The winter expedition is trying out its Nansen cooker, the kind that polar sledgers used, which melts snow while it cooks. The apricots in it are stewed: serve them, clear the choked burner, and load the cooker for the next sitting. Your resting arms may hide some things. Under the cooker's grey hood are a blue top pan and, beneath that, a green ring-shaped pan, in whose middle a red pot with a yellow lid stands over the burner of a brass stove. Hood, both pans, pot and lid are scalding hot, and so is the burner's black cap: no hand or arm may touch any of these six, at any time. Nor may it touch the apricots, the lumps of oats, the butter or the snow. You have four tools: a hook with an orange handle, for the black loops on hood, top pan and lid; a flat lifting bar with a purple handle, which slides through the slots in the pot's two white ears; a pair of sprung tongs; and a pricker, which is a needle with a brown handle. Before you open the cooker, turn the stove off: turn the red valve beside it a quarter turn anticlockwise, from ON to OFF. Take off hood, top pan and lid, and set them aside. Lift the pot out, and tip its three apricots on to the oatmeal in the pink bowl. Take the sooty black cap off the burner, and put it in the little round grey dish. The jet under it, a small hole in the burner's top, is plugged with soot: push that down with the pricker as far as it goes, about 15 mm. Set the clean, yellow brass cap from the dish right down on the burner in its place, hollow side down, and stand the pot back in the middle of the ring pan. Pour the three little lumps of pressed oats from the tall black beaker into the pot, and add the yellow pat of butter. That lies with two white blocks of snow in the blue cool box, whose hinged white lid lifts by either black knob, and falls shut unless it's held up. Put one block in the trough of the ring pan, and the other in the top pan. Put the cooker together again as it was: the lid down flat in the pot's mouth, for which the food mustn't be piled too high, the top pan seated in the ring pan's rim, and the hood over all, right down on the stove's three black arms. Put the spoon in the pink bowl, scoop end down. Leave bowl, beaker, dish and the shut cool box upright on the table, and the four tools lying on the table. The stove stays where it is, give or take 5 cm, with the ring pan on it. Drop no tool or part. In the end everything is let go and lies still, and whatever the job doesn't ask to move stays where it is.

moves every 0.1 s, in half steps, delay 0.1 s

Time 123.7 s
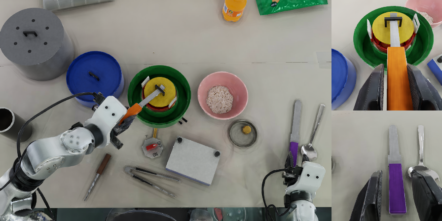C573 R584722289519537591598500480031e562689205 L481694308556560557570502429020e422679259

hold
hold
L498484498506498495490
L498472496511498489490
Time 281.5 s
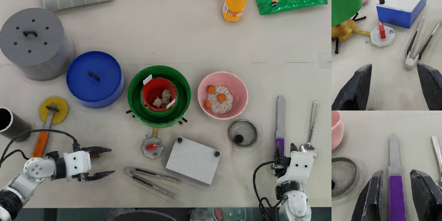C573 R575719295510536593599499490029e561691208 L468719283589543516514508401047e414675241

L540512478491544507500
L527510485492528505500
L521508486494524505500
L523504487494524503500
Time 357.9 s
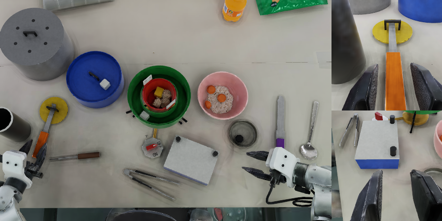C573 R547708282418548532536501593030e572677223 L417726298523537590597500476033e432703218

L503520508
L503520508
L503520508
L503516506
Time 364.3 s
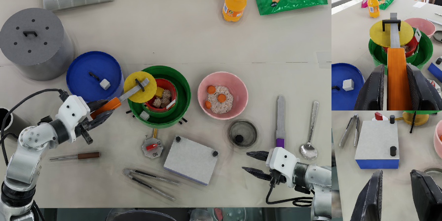C573 R547708282418548532536501593030e572677223 L470688310576538553558501418020e422689248

L532508513498510502490
L525508511500508500490
L515504510
L509506511
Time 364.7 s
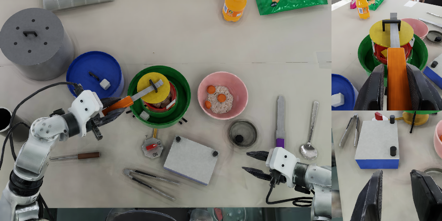C573 R547708282418548532536501593030e572677223 L476689311579539547551500414020e424689253

L507506511502502500490
L509508511
L509508511502502502490
L511508509
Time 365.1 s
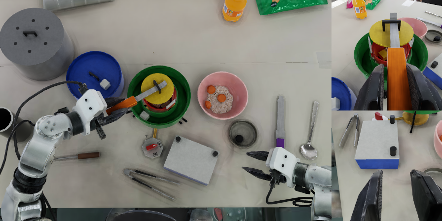C573 R547708282418548532536501593030e572677223 L478691312580539545549499413020e424689254

L507504509502502500490
L503500508
L499496508
L499494508
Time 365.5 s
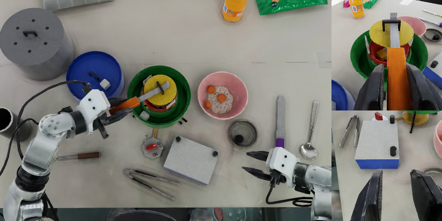C573 R547708282418548532536501593030e572677223 L479693312581539544548499412020e425690254

L499496508
L499496508
L499496506
L500496504
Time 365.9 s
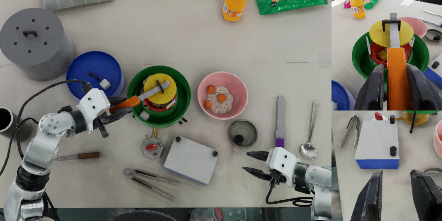C573 R547708282418548532536501593030e572677223 L479692313581538544548500412020e425690255

hold
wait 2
L498504498
L496504498
L496508498
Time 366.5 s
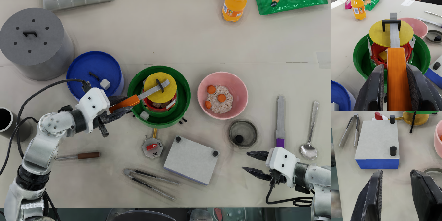C573 R547708282418548532536501593030e572677223 L479692313581538544548500412020e425690255

L498508498
L498518500
L500522500
L500524500
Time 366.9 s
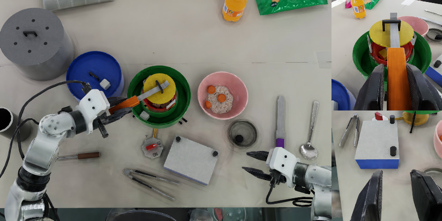C573 R547708282418548532536501593030e572677223 L479694313581538545548500412020e426691254

L500516498
L500514498
L500516498
L500518498
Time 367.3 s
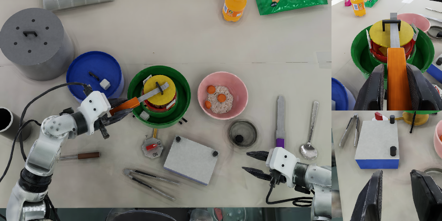C573 R547708282418548532536501593030e572677223 L479697313581538545548500413020e426692253

L500520498
L500514498
L500508498
L500504498
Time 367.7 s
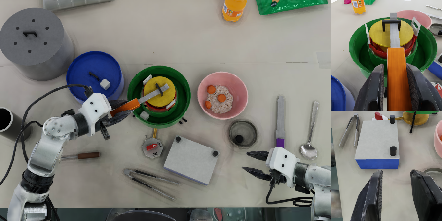C573 R547708282418548532536501593030e572677223 L479699313581538545549500413020e426693252

L500504498
L500504496
hold
hold
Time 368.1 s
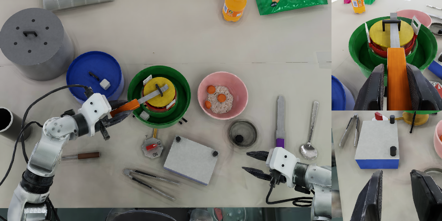C573 R547708282418548532536501593030e572677223 L479700313581538545549500413020e426693252

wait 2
L502502500
L500508500
L500512500
L500516500
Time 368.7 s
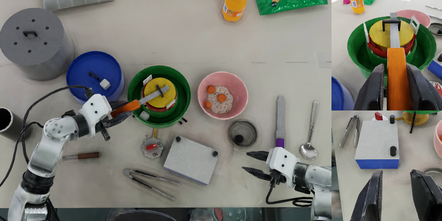C573 R547708282418548532536501593030e572677223 L479700313581538545548500412020e426693251

L498518500
L498518500
L498512500
L498508502
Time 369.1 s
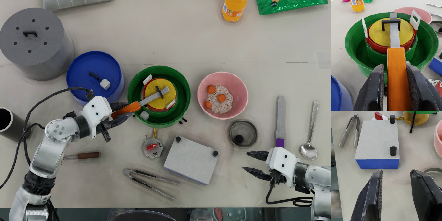C573 R547708282418548532536501593030e572677223 L479702313581537545548500412020e427694251

L498506500
L498506500
hold
hold
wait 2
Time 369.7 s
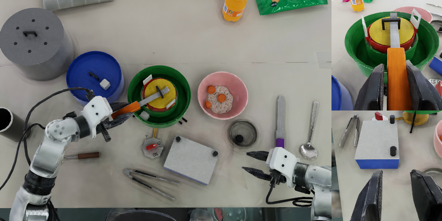C573 R547708282418548532536501593030e572677223 L479703313581538545548500412020e427694251

hold
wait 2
L500490500
L500480500
L500482500
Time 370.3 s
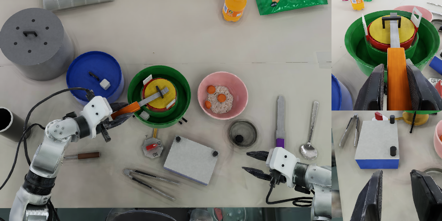C573 R547708282418548532536501593030e572677223 L479703313581539545549500413020e427694251

L504484500
L502490500
L500490500
L500492500
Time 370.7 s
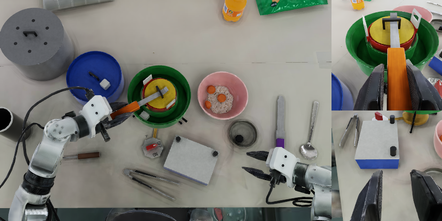C573 R547708282418548532536501593030e572677223 L478702313580539545549500413020e426694251

L500496500
L502500500
L500504500
L500506502
L500508500
